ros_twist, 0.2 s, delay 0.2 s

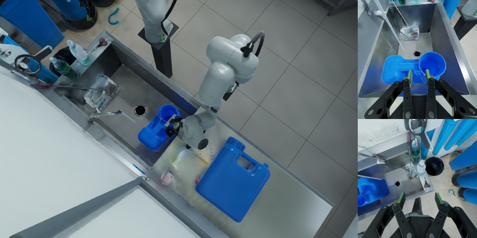R 303 -483 426, 43 -18 -88, -37 -93 1, 87. L 460 204 117, 0 -70 -71, -100 1 0, 42. Camera 598 393 1501, -14 -11 -98, -62 78 0

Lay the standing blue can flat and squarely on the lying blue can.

right_twist: {linear: {x: 0.000, y: 0.000, z: 0.000}, angular: {x: 0.00, y: 0.00, z: 0.00}}
right_gripper: {position: 0.088}
left_twist: {linear: {x: 0.002, y: -0.012, z: -0.014}, angular: {x: 0.00, y: 0.00, z: 0.00}}
left_gripper: {position: 0.042}
